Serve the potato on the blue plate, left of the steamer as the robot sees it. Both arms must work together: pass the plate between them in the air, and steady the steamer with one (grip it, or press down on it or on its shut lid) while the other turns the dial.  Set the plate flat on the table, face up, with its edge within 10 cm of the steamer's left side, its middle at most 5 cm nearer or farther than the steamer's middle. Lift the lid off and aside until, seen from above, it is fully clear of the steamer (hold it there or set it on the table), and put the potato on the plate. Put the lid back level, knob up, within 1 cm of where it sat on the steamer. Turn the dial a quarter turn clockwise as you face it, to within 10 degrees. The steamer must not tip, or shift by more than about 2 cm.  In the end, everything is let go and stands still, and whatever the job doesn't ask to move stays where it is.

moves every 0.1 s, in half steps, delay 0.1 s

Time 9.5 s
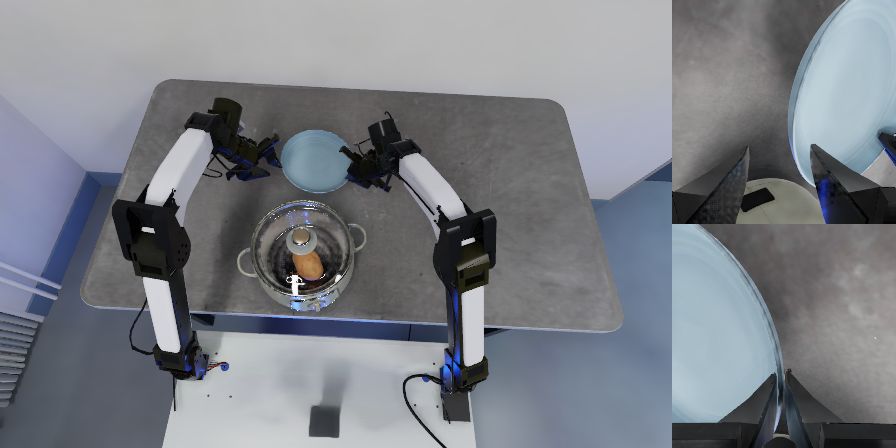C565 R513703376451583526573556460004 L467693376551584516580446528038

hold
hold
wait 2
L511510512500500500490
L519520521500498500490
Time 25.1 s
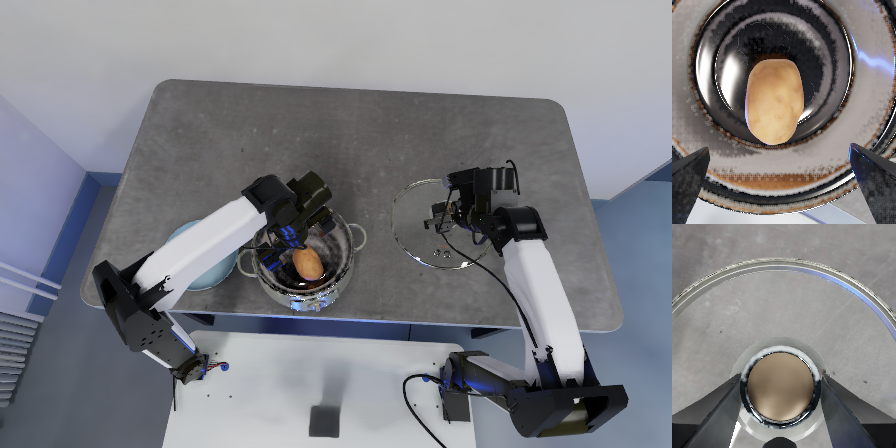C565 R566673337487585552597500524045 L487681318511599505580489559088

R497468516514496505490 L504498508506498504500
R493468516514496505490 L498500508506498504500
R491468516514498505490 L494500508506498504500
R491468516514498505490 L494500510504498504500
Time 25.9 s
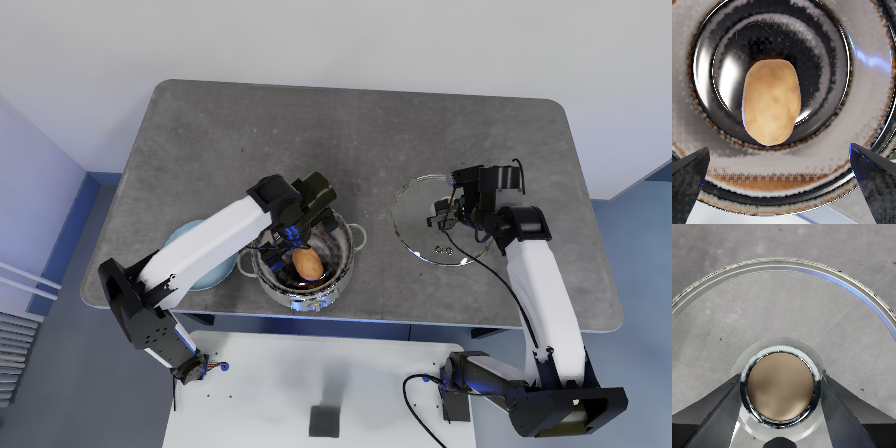C565 R566670339485582556597500525045 L487681318508599506580489559088

R496492502
R500498500
hold
hold
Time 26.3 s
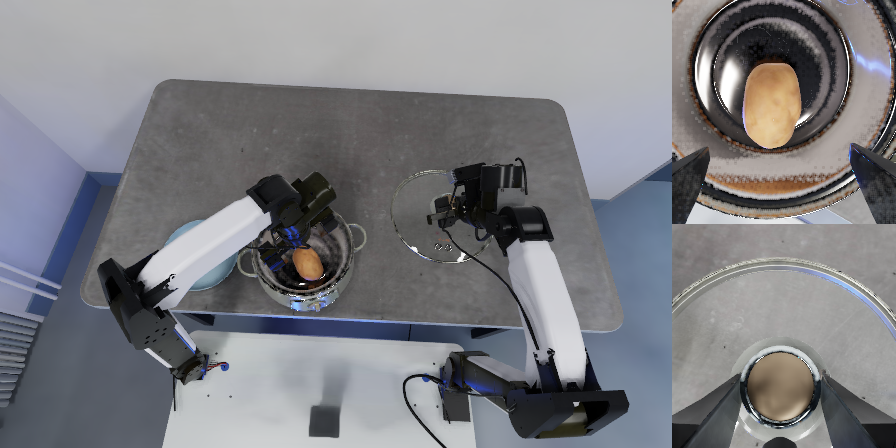C565 R566669339484581557597501525045 L487681319508599507580489559088

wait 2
L502516500492504502500
L504534500486508503500
L504552498478512505500
L506560496474514503500
L504562496480512503500
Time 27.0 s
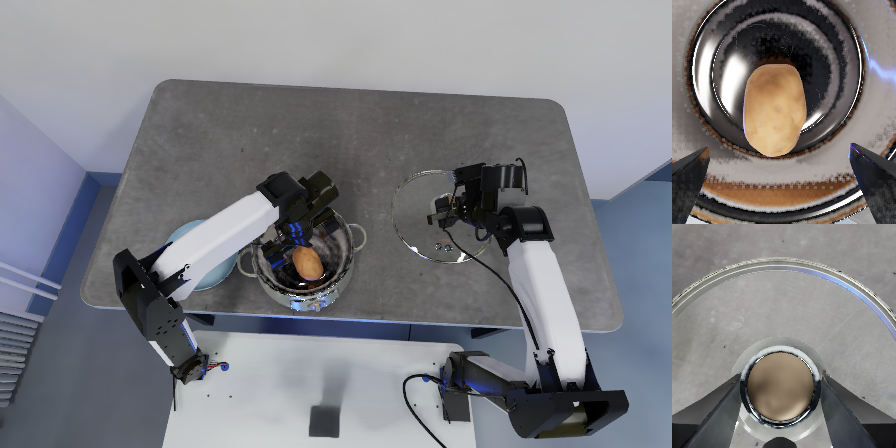C565 R566669339484581556597501525045 L488689320505600496583498556088

L504560496486510501500
L504560496492506498500
L504562496496502498500
L504558498
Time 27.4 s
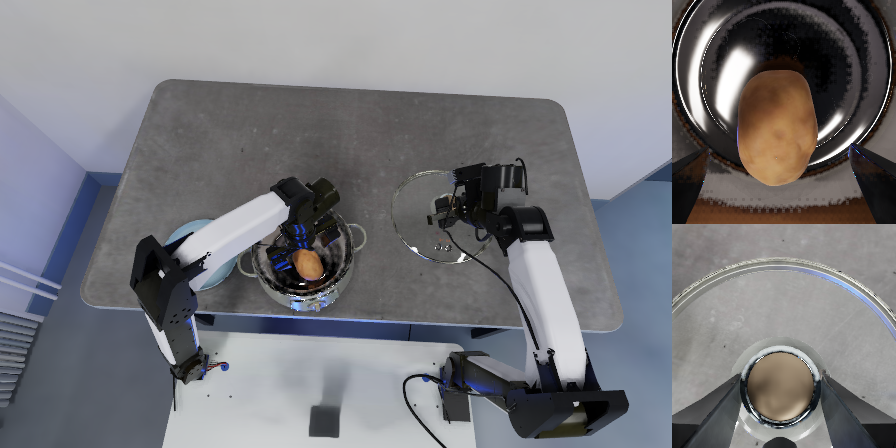C565 R566669339484581556597501525045 L488701319504600491585501553088

L506554500
L504538500
L504526500
L502514498498502498460
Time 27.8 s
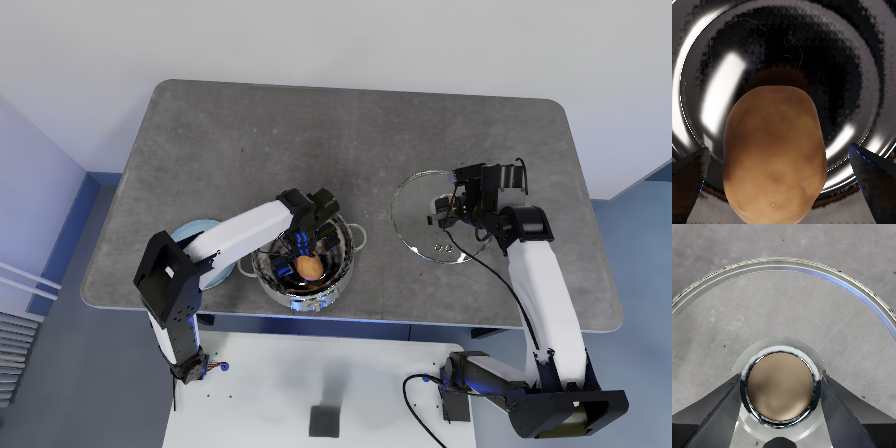C565 R566669339484581556597501525045 L488708320505600492585500553088

L500508496496502500460
L500504496496502500460
L500504496496500500460
L500504494496500500460
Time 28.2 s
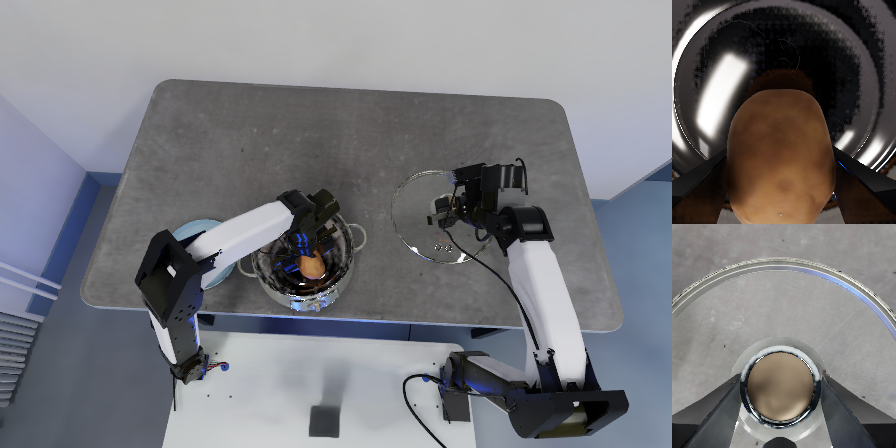C565 R566669339484581556597501525045 L489709320505600492585500553057

L500504494496500500460
L500502496498500500460
L500478496
L500454496
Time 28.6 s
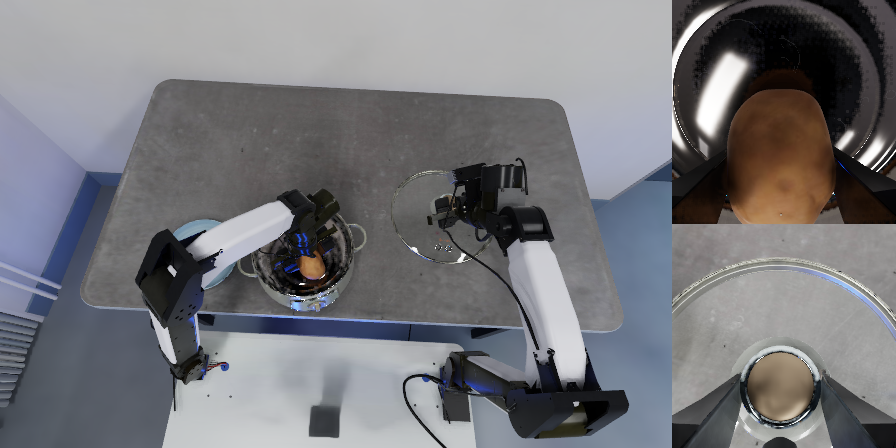C565 R566669339484581556597501525045 L489708319505599490585501553056

L498428498
L498416496
L492402494
L486394495
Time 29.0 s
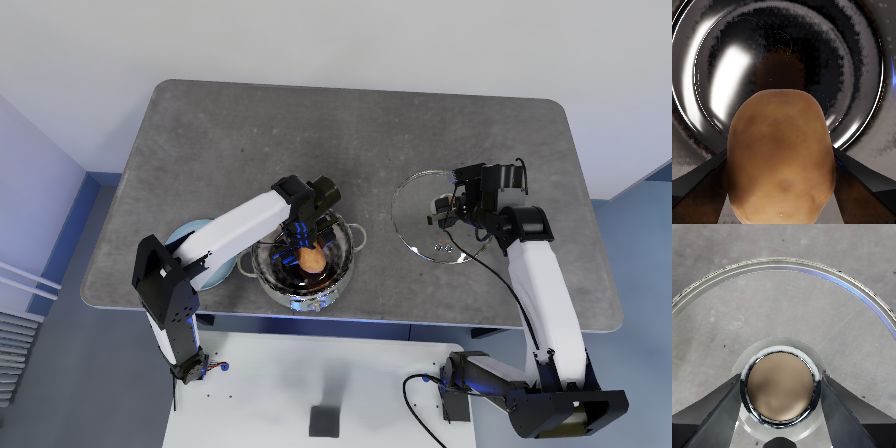C565 R566669339484581556597501525045 L489693320506599491585500553056

L462418498
L440446501
L432476503
L436488507
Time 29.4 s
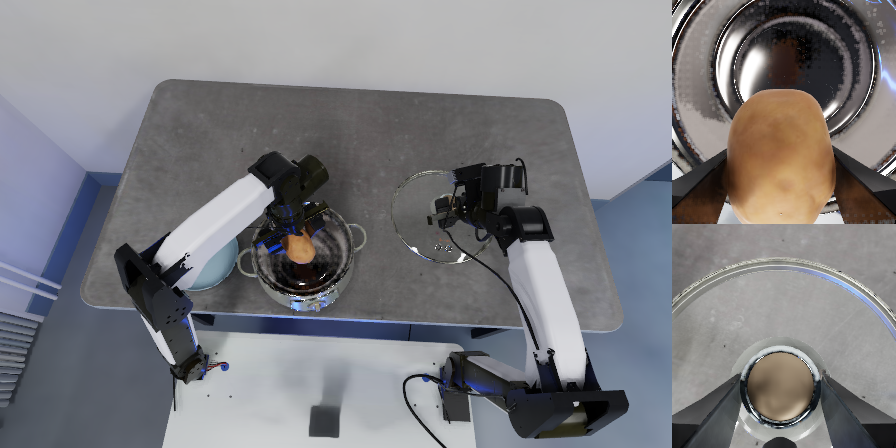C565 R566669339484581556597501525045 L480681321505599490584501554056

L438498507
L438498509
L438498511
L440498511
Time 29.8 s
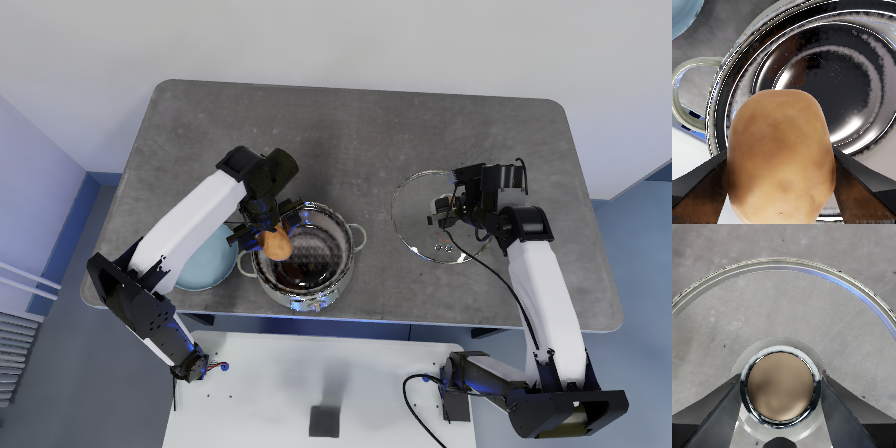C565 R566669339484581556597501525045 L468681322505599490584502554056

L440498511
L440498511
L438500511
L438500509
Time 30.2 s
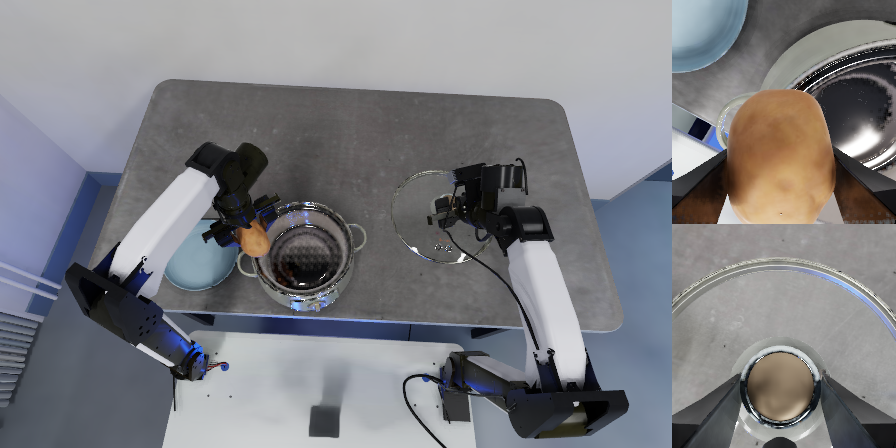C565 R566669339484581556597501525045 L456681324505599489584501554056

L438500511
L438500511
L438506509
L440510509
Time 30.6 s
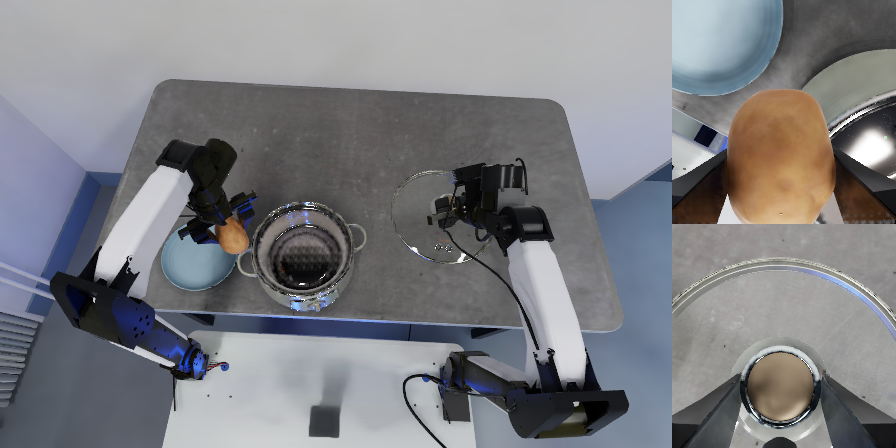C565 R566669339484581556597501525045 L444682325506599489584501554056

L443518513
L443524513
L447530512
L452536512504504500490
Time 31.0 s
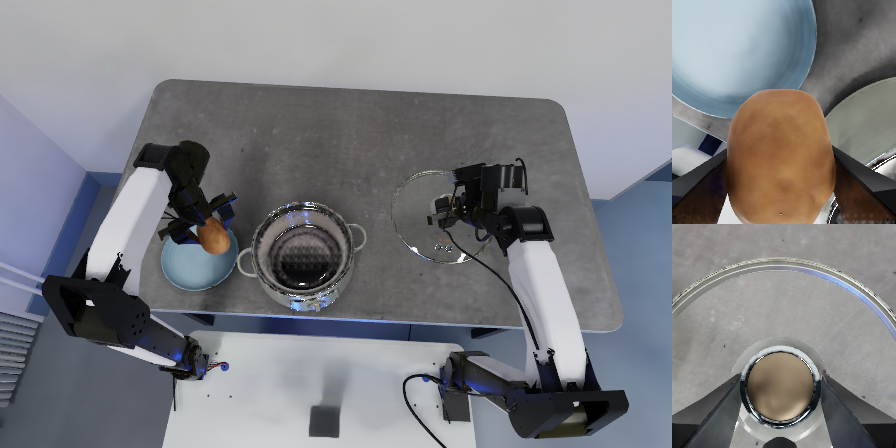C565 R566669339484581556597501525045 L433687327506599489584501554056

L458542512504504500490
L464548512
L470552511
L472554511
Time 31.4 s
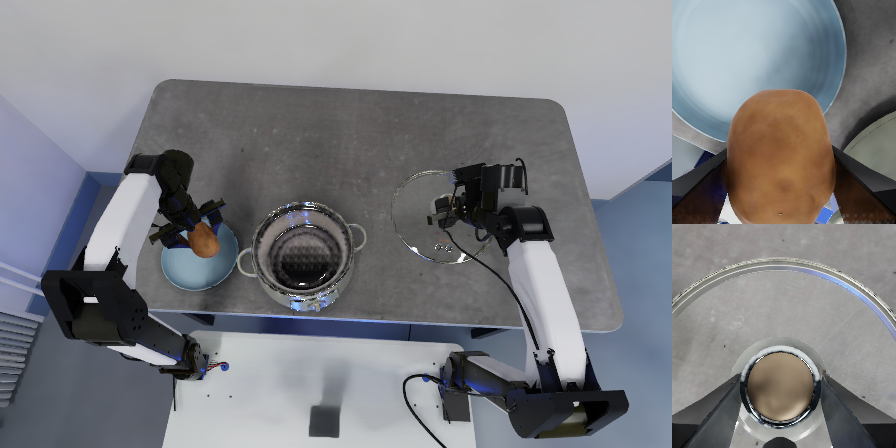C565 R566669339484581556597501525045 L427696327507599488585500553056

L473554513504502502490
L473556513504502502490
L474556511506502502490
L476550511506502504490
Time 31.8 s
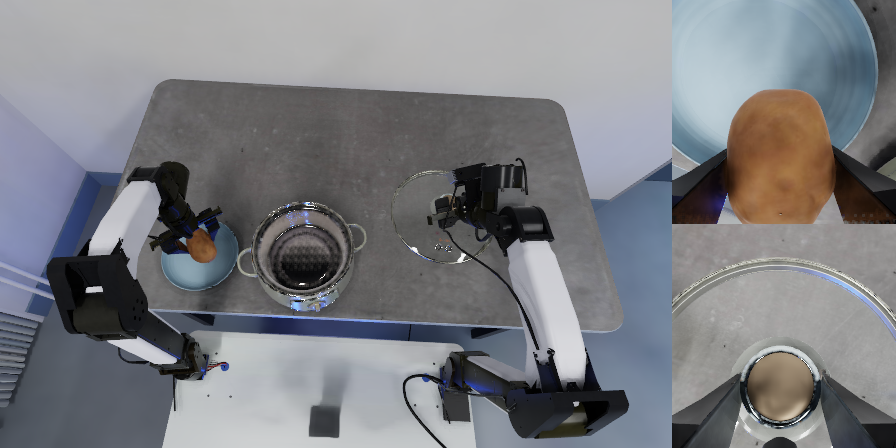C565 R566669339484581556597501525045 L422707328507599488585500553056

L482534511506502504490
L488528511
L492526508
L494524506
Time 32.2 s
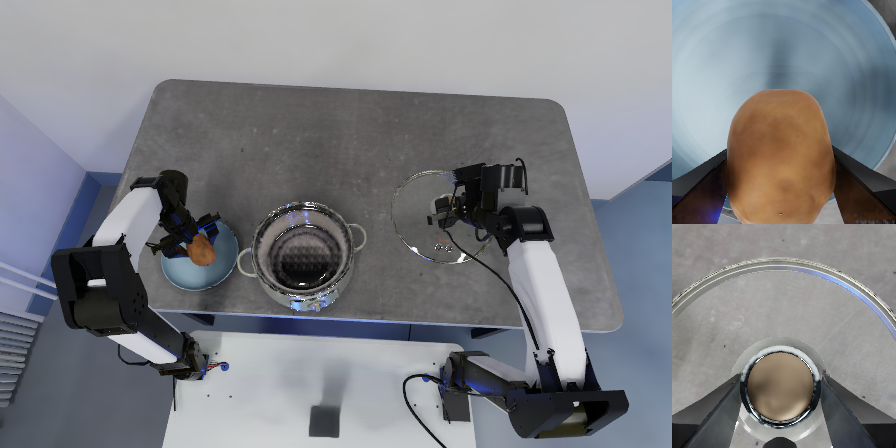C565 R566669339484581556597501525045 L420714328506599489585500553056

L494520506
L494516506
L494510506
L496510506
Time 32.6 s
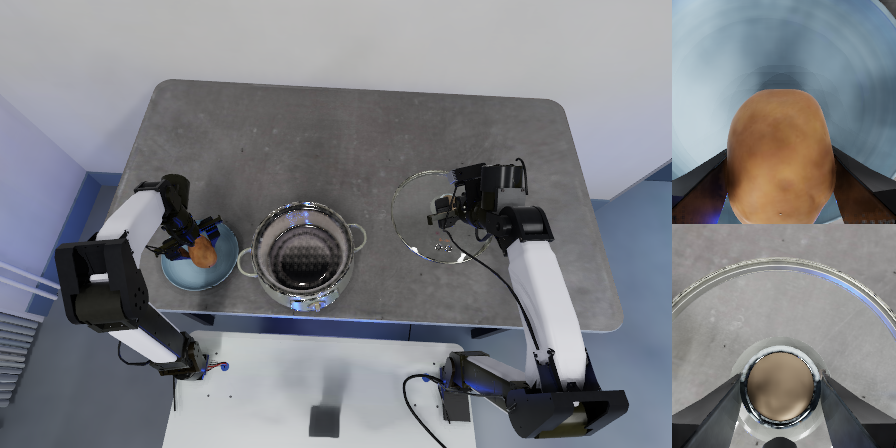C565 R566669339484581556597501525045 L420717329506599490585500553056

L496514504
L496516504
L496510504
L496504504
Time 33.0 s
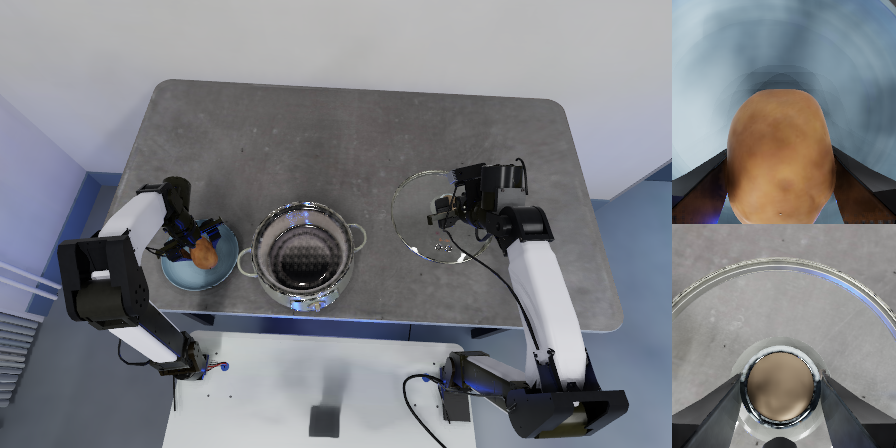C565 R566669339484581556597501525045 L420719329506599490585500553056

L496500504
L496500504
L496500504
L496500504
hold
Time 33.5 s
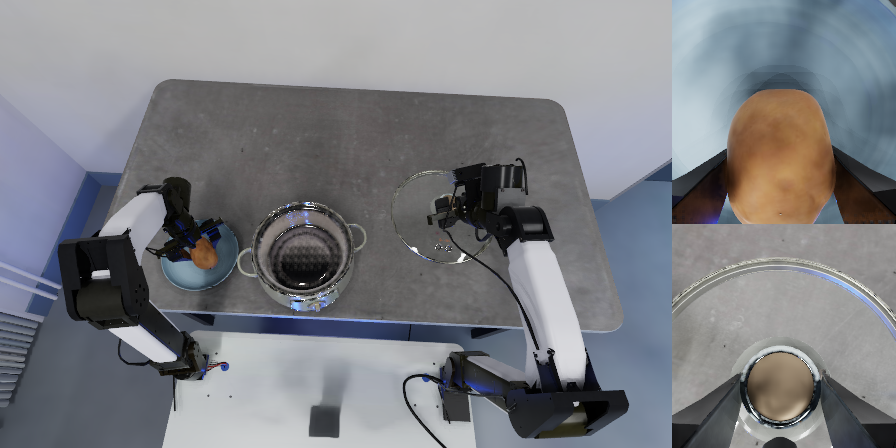C565 R566669339484581556597501525045 L419720329506599490585500553056

hold
hold
R484500499 L500500500500500500509
R468500495
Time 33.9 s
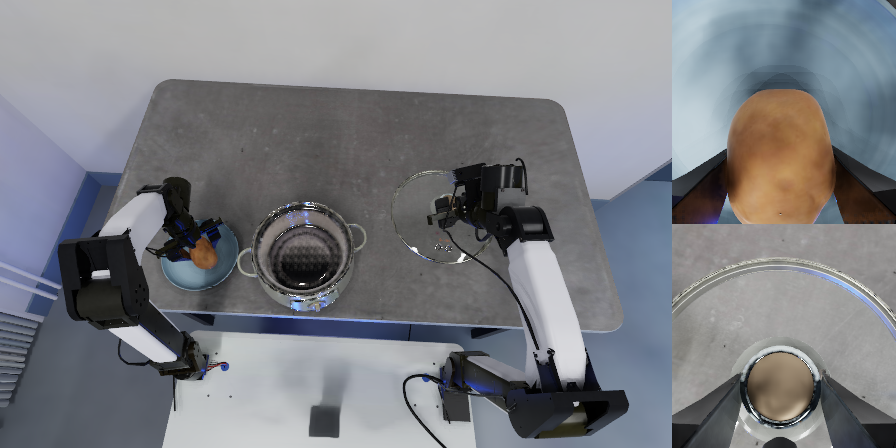C565 R565669339484581556597501526045 L419720329506599490585500552056

R450500492 L500500500500500500514
R444500491 L500500500500500500510
R444500493 L500500500500500500519
R446498492502506498490 L500500500500500500514
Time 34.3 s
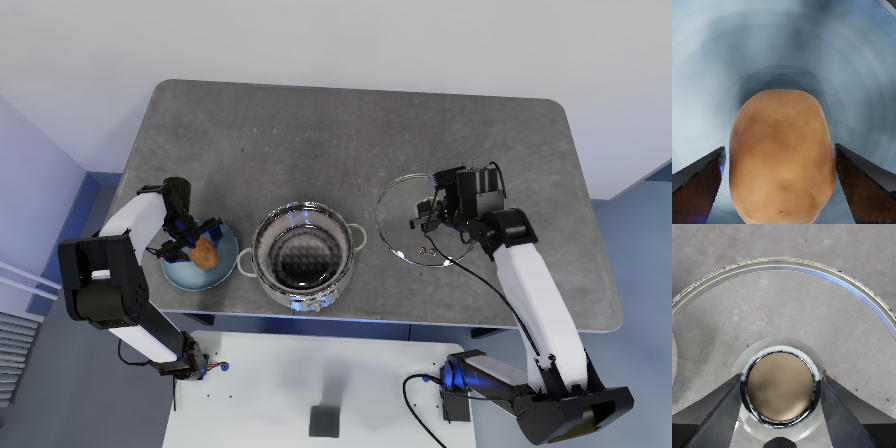C565 R553670336482582555596502528045 L419720329506599490585500552073

R446498494504506498490 L500488500500500500510
R446498496502506498490 L500476500
R448498498502506498490 L500464500
R448498496504508498490 L500458498
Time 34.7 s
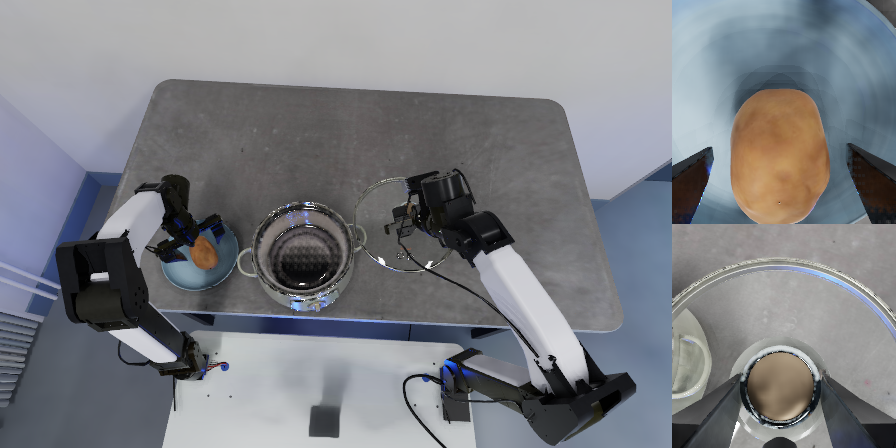C565 R541670334482582555596502529045 L419716330506599492585500552083

R448498494504508498490 L500456496
R448496496504508498490 L502456494
R450496498504508498490 L504458494500502498500
R450496496504508496490 L506458496502504498500
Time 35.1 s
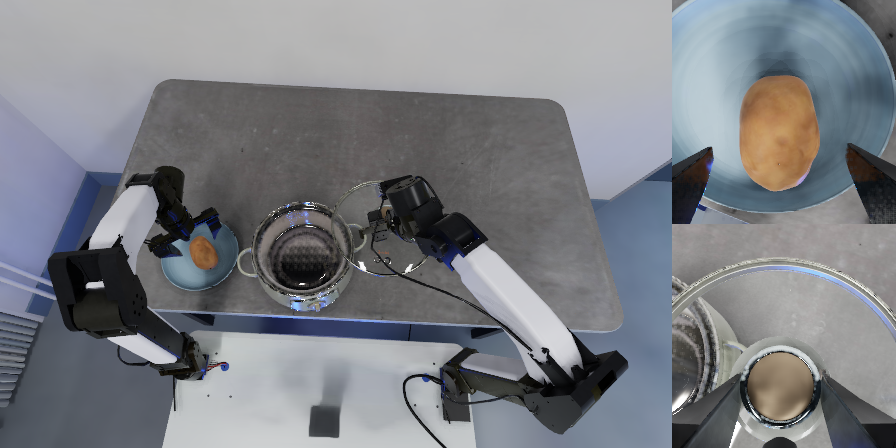C565 R529670332481581555596503528045 L419708330505600492585500552083

R450498496502506496490 L510460496506508496500
R452498496504506496490 L514460495508510494500
R452500496504508494490 L520462497512512491494
R452500496504508494490 L522464499514514491494
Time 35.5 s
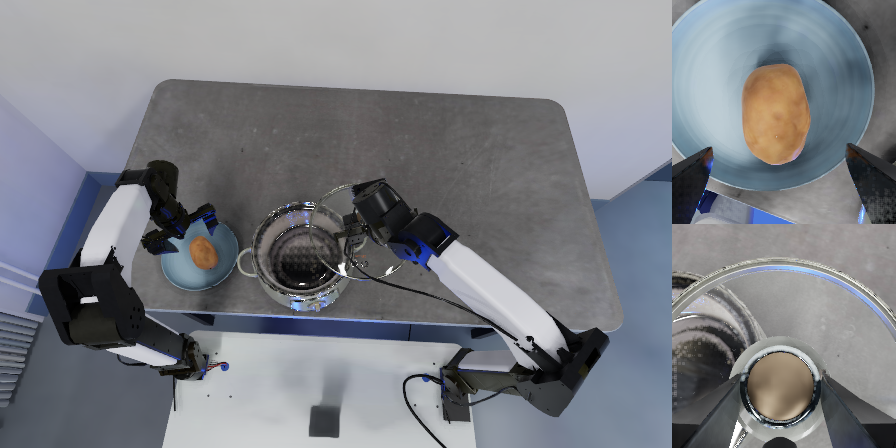C565 R517670329481582554596503529045 L420700329507600498588495547081

R452498496504508494490 L524466499516516491492
R454498496506508494490 L524468499516518491495
R454498498506508494490 L524468499516518491494
R456500498506508494490 L524468499516518491500
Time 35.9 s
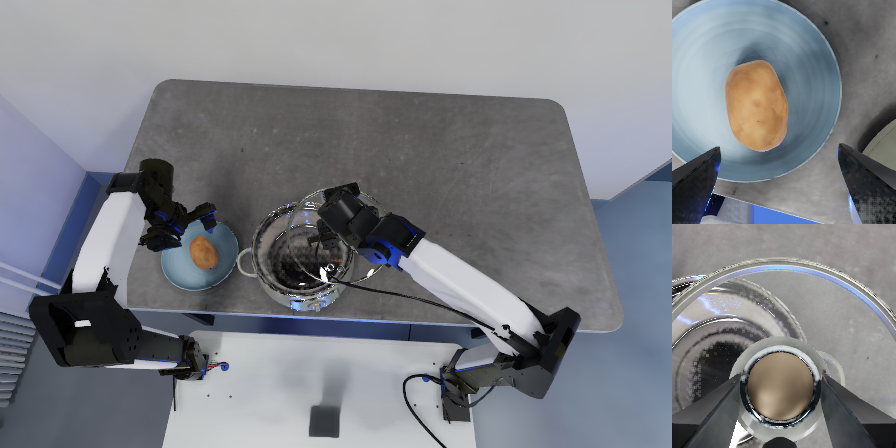C565 R505670327481582554596503529045 L424694330511599508592487538072

R456500498506508494490 L526468499518518489493
R454500498506508494490 L526468499518518489495
R454500498506508494490 L526468501518518491494
R456502498506508492490 L526468503520518491500
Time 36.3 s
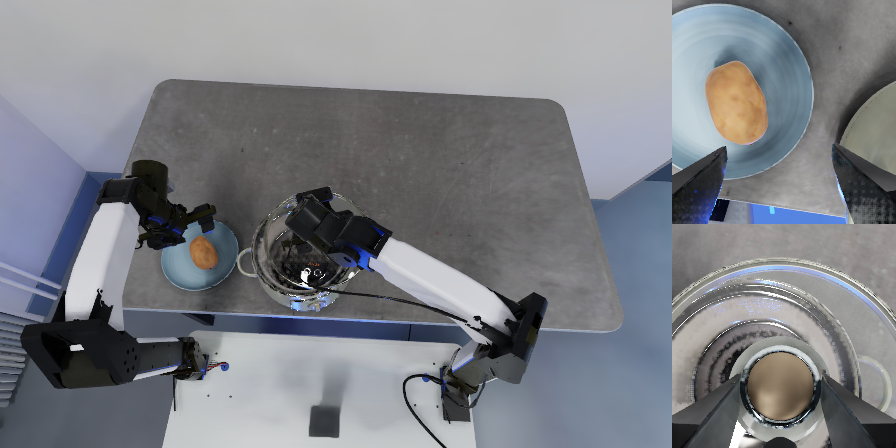C565 R492670325480582553596504529045 L427687329517597516594479526064

R466520500508508492490 L526468503520518491493
R476536503508508492490 L526466503520518489495
R490548506508508492490 L526468503518518489494
R499552512510508494490 L528468503518518491500
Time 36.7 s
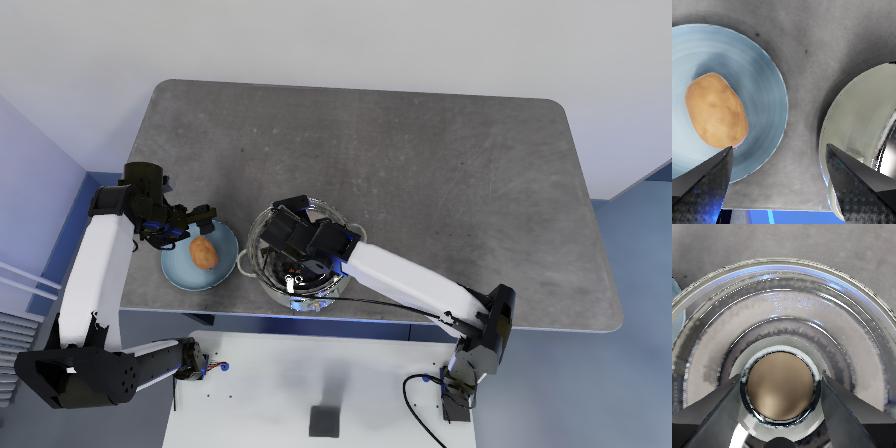C565 R485676323481583553596504528045 L431682328524594525595472514056

R507538514510506494490 L528468505518518491493
R509522516510506496490 L528468505520518491495
R509512514508506496490 L530470505518516491493
R514514507506504492490 L530472503518516491495
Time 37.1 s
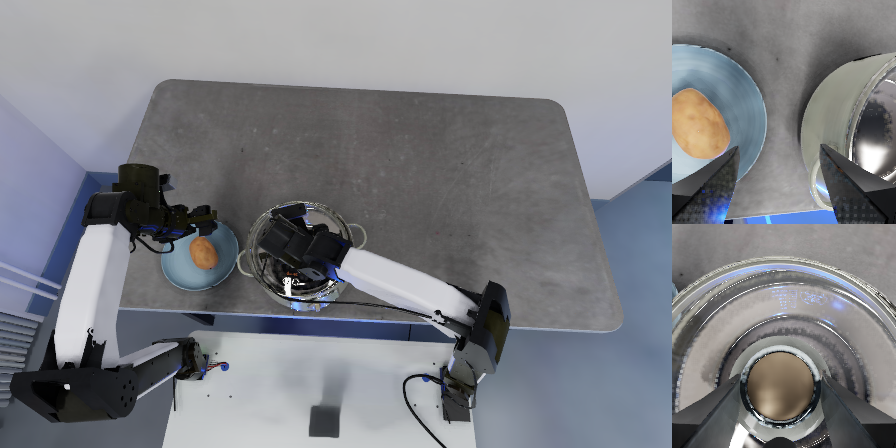C565 R484680324481581555596504528045 L435677329530590532595468501048

R514512507504504492490 L532476503516514491493
R514512505504504492490 L534478502516514493495
R514512505504504492514 L534480502514512493494
R514512505504504490507 L534480502512512493500
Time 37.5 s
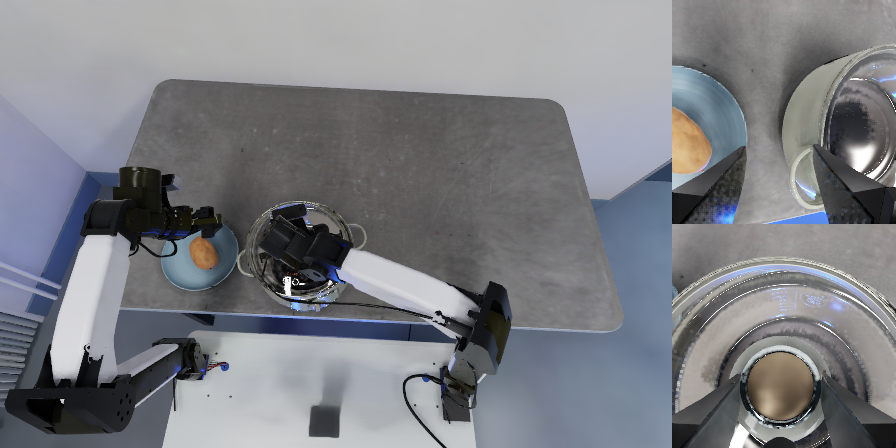C565 R484680324481580556596504527046 L440673328535586537594466491040

R514512503502504490517 L532482503512510491494
R512514497498502492510 L528484503510508492500
R513490481498500494506 L520488503508506494500
R515464467 L512492501504502496500
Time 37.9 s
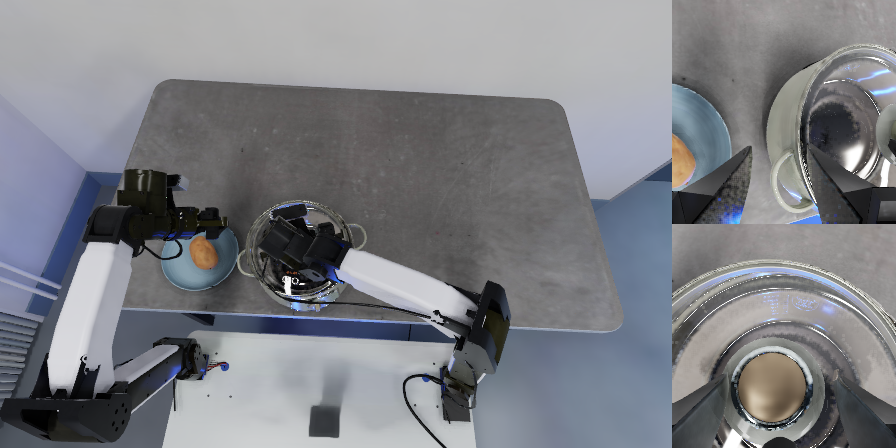C565 R486681324484581557597501526063 L444671328539583539592464485034

R514458447500502498500 L508494502
R515468439502504500500 L506496502
R519492435502506498493 L522496501
R521502437502508498493 L540496500
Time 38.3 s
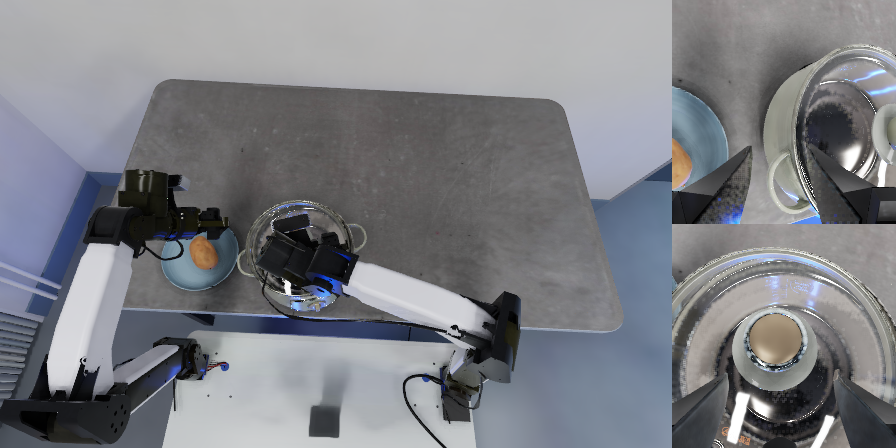C565 R488674314485580558597501525060 L446671328540583539592464484034

R519506439502508498492 L552496500502500498493
R519506441504508498495 L554498500502498498493
R519506441504508500493 L556498499502496498492
R519508441504508500495 L556498499502496500495
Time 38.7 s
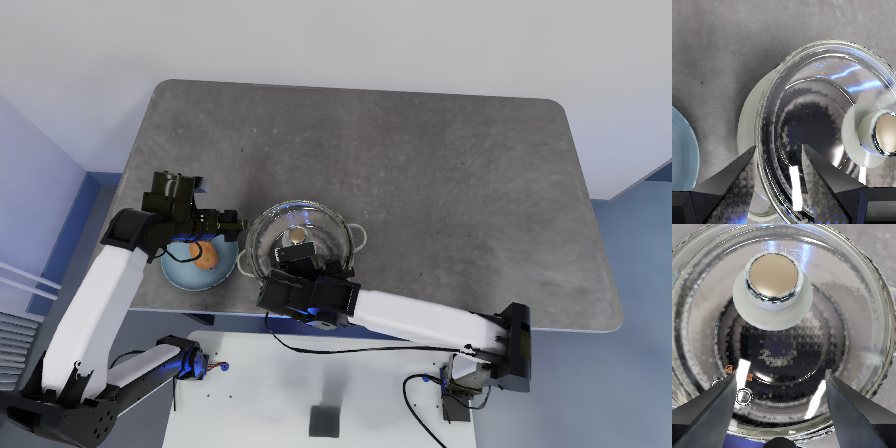C565 R491676302487579560598500521050 L457671327541583539591463482026

R519512443504508500493 L556498501502496500494
R519516443504508498495 L554498502
R520524447504508498493 L556494501502496498494
R518530451506508500495 L556494503502496498495
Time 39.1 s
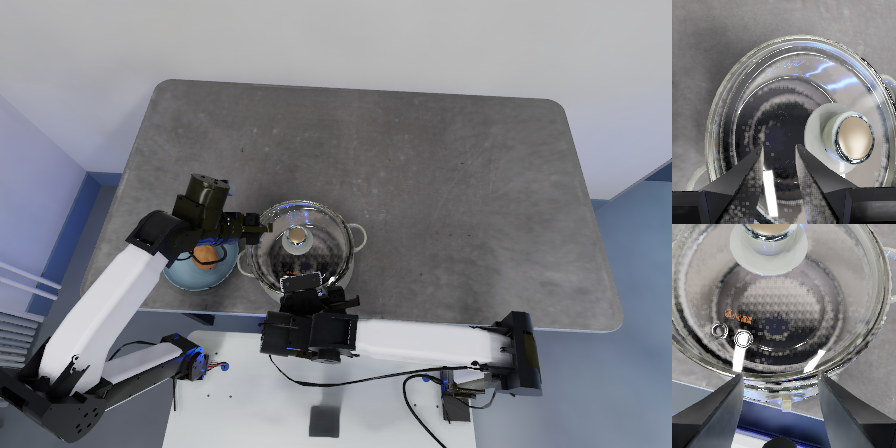C565 R493679291489578562599500517042 L468671326540583539592464482018

R516540463506508500494 L556494503502496498493
R513546471504506500500 L556496501502496498495
R509552482504506500495 L558496501502496498495
R503554486 L556494501
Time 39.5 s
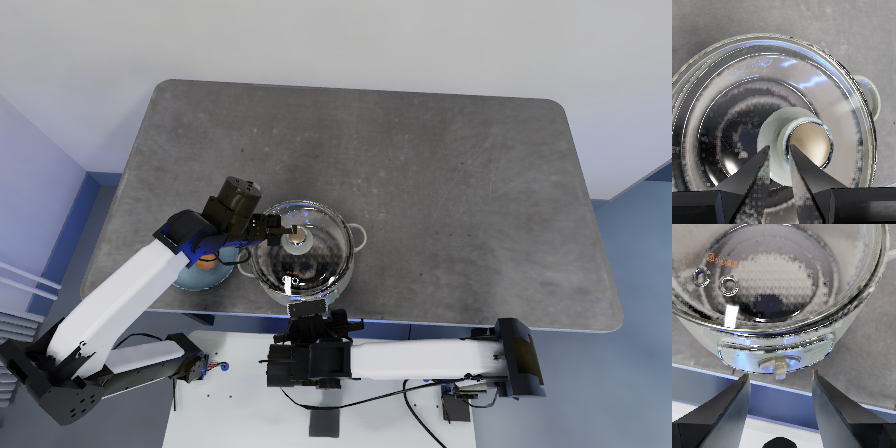C565 R496688285493576564599498513035 L479672325540583538592464482010

R502534494 L536494502
R500528496 L528502503
R502528496 L530510503
R502530494 L532510503
